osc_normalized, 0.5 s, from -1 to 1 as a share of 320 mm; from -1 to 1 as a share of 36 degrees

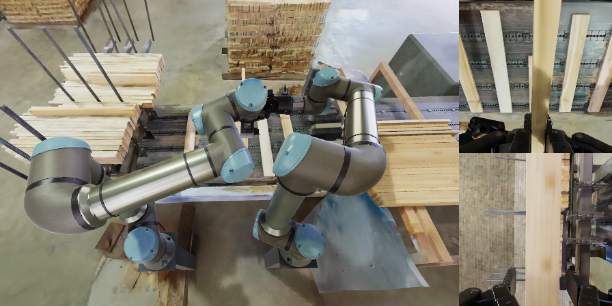R 488 -104 429, 4 100 0, 0 0 -100, 57. L 408 -88 431, 50 -1 -87, 3 100 1, 13. Camera -119 -33 1041, 53 1 -85, -2 -100 -2

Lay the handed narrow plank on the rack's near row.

[0.005, -0.333, -0.002, 0.001, 0.000, -0.270, -0.27, -0.019, 0.102, 0.003, 0.000, 0.001, 0.232, 1.00]
